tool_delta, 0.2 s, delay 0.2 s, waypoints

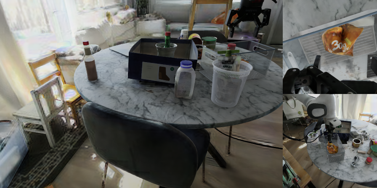R 403 185 740, 0 100 0, -99 0 11, 88. Camera 358, -2 51 86, 100 3 0

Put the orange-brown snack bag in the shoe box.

R492499514500500499501
